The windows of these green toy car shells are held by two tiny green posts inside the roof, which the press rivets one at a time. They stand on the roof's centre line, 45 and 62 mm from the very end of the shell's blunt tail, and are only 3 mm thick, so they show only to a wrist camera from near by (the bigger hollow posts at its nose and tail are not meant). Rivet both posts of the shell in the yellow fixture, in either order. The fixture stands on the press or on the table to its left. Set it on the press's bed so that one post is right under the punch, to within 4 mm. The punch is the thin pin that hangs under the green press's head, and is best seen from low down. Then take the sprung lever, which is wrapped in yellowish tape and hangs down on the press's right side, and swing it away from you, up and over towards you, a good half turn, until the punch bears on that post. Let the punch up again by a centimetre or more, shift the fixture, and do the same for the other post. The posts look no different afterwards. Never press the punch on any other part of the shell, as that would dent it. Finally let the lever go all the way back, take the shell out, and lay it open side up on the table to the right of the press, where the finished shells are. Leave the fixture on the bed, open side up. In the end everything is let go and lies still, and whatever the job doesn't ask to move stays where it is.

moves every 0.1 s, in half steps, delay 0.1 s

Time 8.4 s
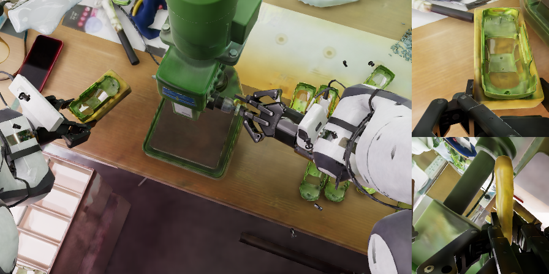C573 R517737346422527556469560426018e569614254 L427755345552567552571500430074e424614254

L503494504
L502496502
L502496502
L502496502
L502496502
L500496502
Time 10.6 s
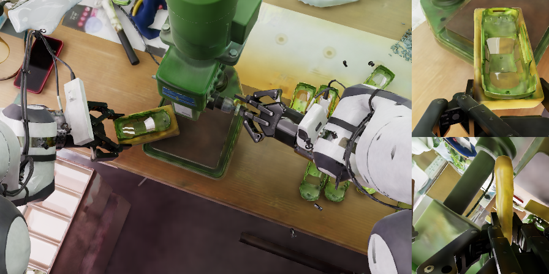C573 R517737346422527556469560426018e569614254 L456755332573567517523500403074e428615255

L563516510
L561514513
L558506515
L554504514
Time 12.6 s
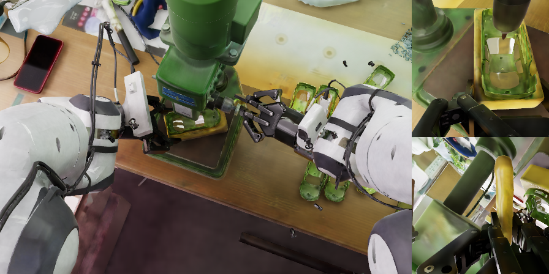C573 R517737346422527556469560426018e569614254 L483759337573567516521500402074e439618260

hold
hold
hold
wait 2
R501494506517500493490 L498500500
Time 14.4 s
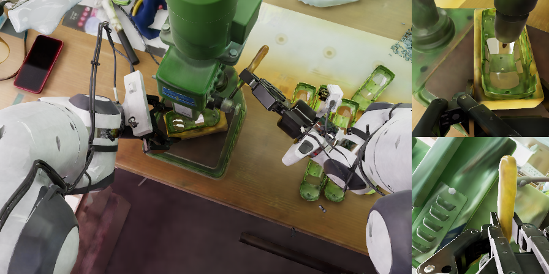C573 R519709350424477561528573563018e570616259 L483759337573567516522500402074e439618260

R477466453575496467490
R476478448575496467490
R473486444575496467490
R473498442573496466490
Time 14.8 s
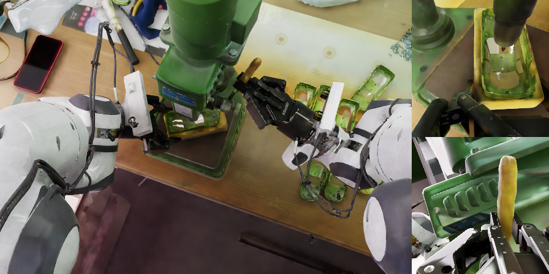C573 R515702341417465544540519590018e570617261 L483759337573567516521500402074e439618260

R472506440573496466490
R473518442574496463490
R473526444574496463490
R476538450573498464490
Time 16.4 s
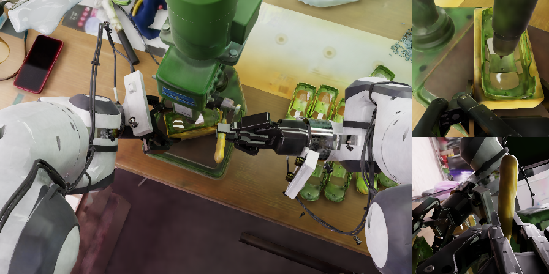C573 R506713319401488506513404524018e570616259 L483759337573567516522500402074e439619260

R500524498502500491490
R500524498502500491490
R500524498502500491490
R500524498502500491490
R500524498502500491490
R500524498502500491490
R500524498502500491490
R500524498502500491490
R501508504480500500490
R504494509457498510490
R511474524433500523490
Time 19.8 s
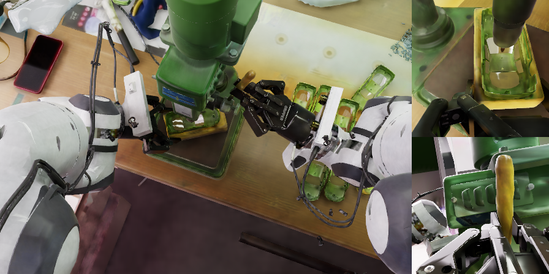C573 R514702339416464541538515591018e571618262 L483759337573567516521500402074e439619260

R496510499 L516498507
R496510499 L515500505
R496510499 L513504504
R496510499 L509504504
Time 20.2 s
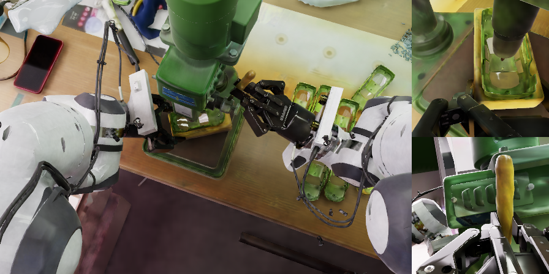C573 R514702339416464541538515591018e571618262 L486759337573567516521500402074e440619260

R496510499 L505502505
R496510499 L503500504
R496510499
R496510499
R496510499
R496510499
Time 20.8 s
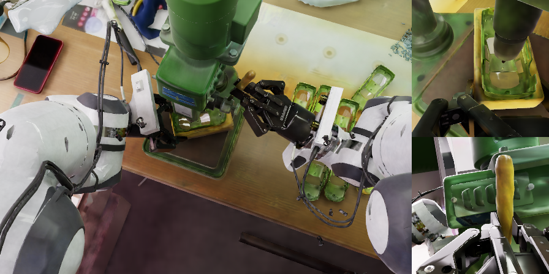C573 R514702339416464541538515591018e571618262 L487759338573567516521500402074e440619261

R496510499
R496510499
R496510499
R496510499
R496510499
R496510499
R496510499
R492508489514500489490
R488506478529500482490
R483510465548498475490
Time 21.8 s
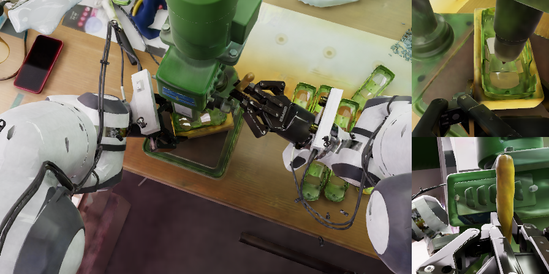C573 R514702337415464538540503592018e571618262 L487759338573567516521500402074e440619261

R479514455563498470490
R477522453567498467490
R479528455567498467490
R480536459567498467490
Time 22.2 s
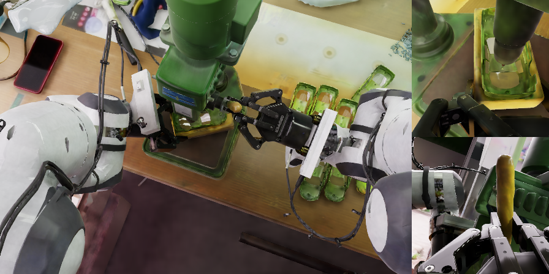C573 R509704327407468521535450579018e571618262 L487759338573567516521500402074e440619261

R483540463567500467490
R486544470561500468490
R490544478556500471490
R493540485546500475490
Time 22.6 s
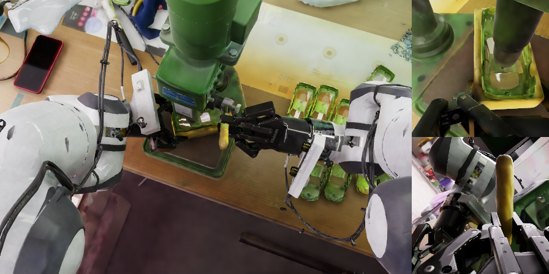C573 R506710320402481509521414546018e570617260 L487759338572567516522500402074e440619261

R494536489541500478490
R497532494531500482490
R497528496522500486490
R498524498510500490490
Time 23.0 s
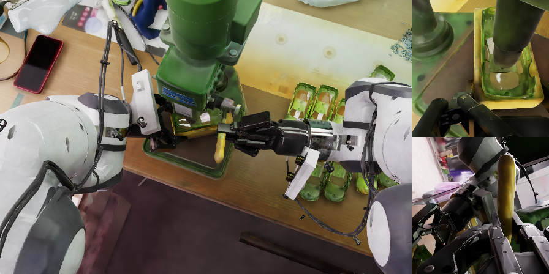C573 R506714319401487506514404525018e570616259 L487759338572567516522500402074e440619261

R498524498504500491490
R498524498502500491490
R498524498502500491490
R498524498502500491490
R498524498502500491490
R498524498502500491490
R497524496502500491490
R497524496502500491490
R498524498502500491490
R498524498502500491490
R498524498502500491490
R497524496502500491490
R500510502482498499490
R501498508463498507490
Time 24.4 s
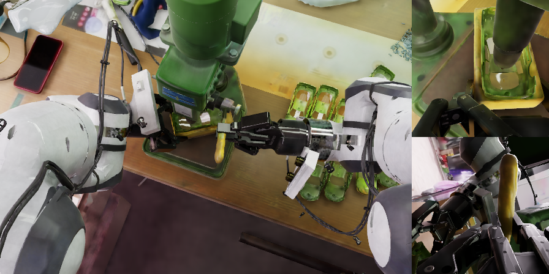C573 R506713319401487506514405529018e570616259 L487759338572567516522500402074e440619261

R508478521441500519490
R512468530426500528490
R516470540422500529490
R516476544424500529490 L500506500
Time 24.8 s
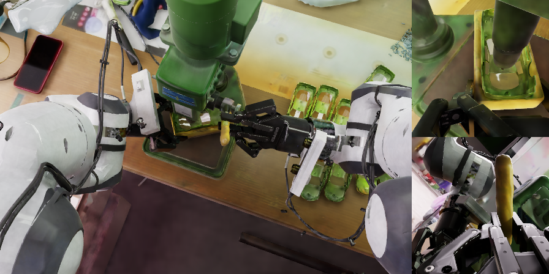C573 R508706324405472516531436571018e570617261 L487758338573567516521501402074e440619260

R519486547422500529490 L498508500
R520492551422500529490 L498508500
R520502553422500529490 L498508500
R520510553422500529490 L498506500
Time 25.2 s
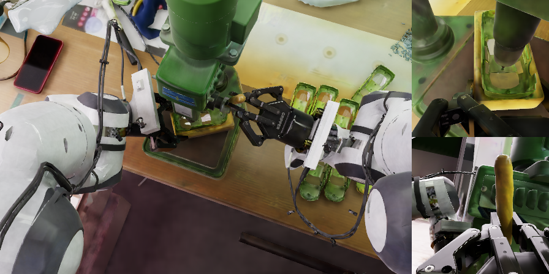C573 R513702335413464534539494592018e571618262 L487758338573566516521500402074e440619260

R518520552422500529490 L498504500
R518526550422500529490
R516536544422500527490
R514542540422498527490
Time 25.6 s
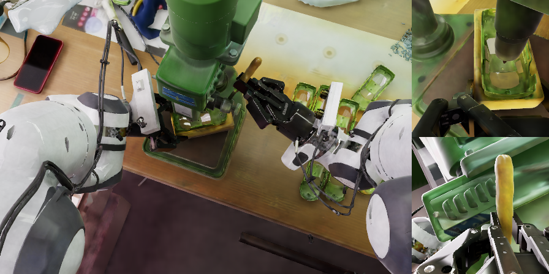C573 R518706346422470554532555577018e571617261 L487759338573567516521500402074e440619261

R510546533422498529490
R507550527424498529490
R503552518424500529490
R502552512424498529490
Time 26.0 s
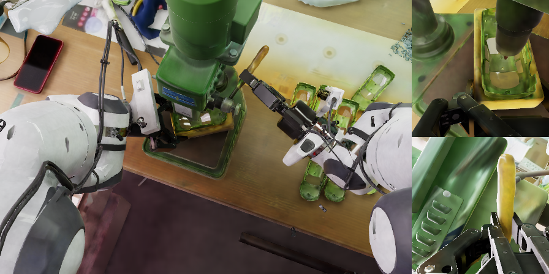C573 R520716352426487567512594531018e570616258 L487759338573567516521500402074e440619261

R498552502424498531490
R496552499424498531490
R492548491426500530490
R491544487428498528490
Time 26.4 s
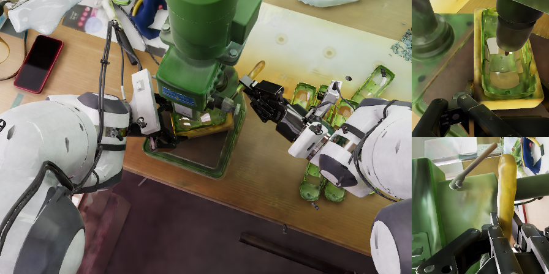C573 R520729352427509568488596474018e570615256 L487759338573567516521500402074e440619261

R491536483435498524490
R491530483443498521490
R491520487454500517490
R494516491462500515490
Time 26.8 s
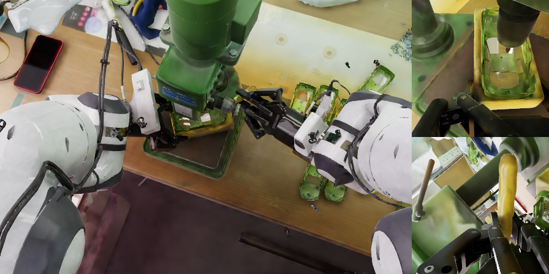C573 R518736347423523560473572437018e570614255 L487759338573567516521500402074e440619261

R495510495474500511490
R498506498481500508490
R498506500488500502490
R498506500494498499490
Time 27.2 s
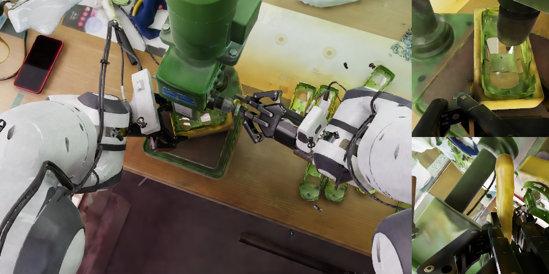C573 R517737345422526557468561427018e570614254 L487759338573567516521500402074e440619261

R498506500
R498506500
R498506500
R498506500
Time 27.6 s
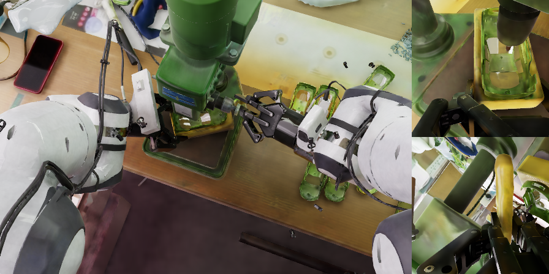C573 R517737345422526556468561427018e570614254 L487759338573567516521500402074e440619261

R498506500
R498506500
R498506500
R498506500
R498506500
R498506500
R498506500
R498506500498500498535 L493498497500506500490
R500504500498500498535 L487494494500512500490
R500504500498500498534 L474494491498520498490
R501496504500500500524 L470494490498524498490
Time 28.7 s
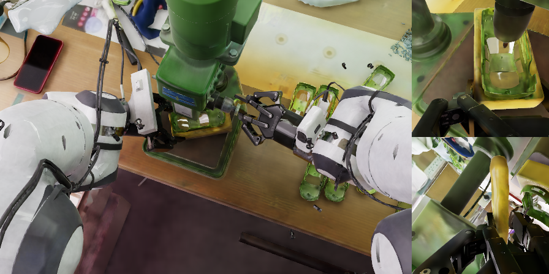C573 R517739344422528556469560426037e570614254 L484759337573567511514501401074e439619262

R503492506500500500515 L466496490498526498490
R503496504500500500505 L468498490498528500490
R502496502 L467498488498528498490
L468498490498526498490
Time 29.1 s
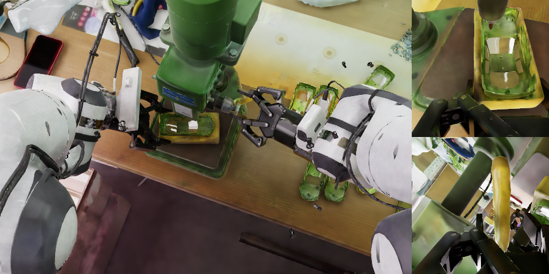C573 R517738345422528556469560426052e570614254 L477759335574567496494500400074e437620264

L478498492498518498490
L484496493498514500490
L486496492500514500490
L482496491500512500490
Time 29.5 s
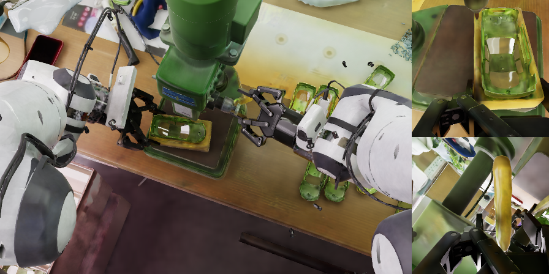C573 R517738345422528556469560426052e570614254 L473759333573567487482500402074e436622267

L483498495498510498490
L493498495498508498490
L493500497498508498490
L489502494500510500490
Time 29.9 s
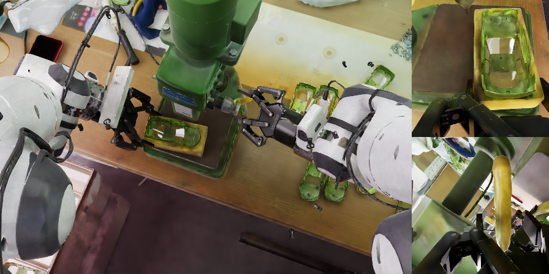C573 R517738345422528556469560426052e570614254 L471759333572567483476500403074e436623268

L486502492498510500490
L491502496
hold
hold
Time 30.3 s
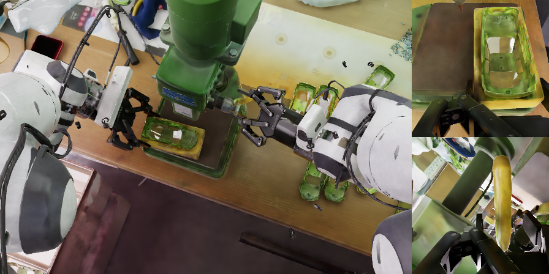C573 R517738345422528556469560426052e570614254 L469759332572567479473500404074e435623269

hold
R513496491 L500498498500500500514
R525492483 L500496498500500500513
R541482472 L502492498500500500513
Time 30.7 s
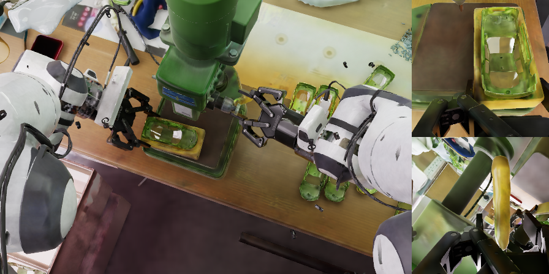C573 R519737344422528556469560426052e571613252 L469759332572567479473500404080e435623269

R545478467 L504488497500500500508
R543470467504498497500 L515480493497500496500
R539464472509496494500 L524474489497500493500
R536458475511496492500 L532474488498500490500
